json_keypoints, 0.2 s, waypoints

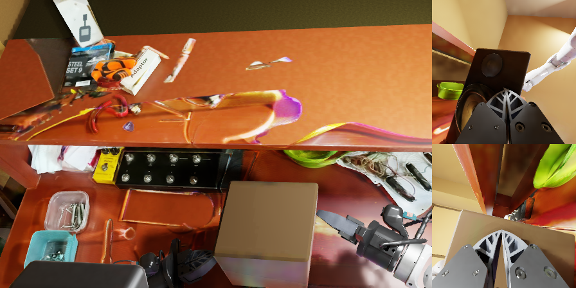R 302 -243 164, 50 86 -6, 20 -18 -96, 0. L 217 -40 157, 35 -89 29, -92 -26 29, 0. Camera 8 -204 964, 49 20 -85, 10 -98 -17
{"right": {"points": [241.2, -346.2, 170.8, 299.8, -241.0, 173.2, 303.8, -244.7, 153.9]}, "left": {"points": [175.7, 67.1, 122.4, 208.1, -42.7, 159.7, 226.5, -37.4, 153.9]}}

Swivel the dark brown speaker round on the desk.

{"right": {"points": [253.2, -339.5, 173.2, 308.2, -232.4, 176.0, 311.6, -235.5, 156.5]}, "left": {"points": [164.2, 61.2, 121.9, 193.3, -48.7, 161.4, 211.4, -44.9, 153.7]}}
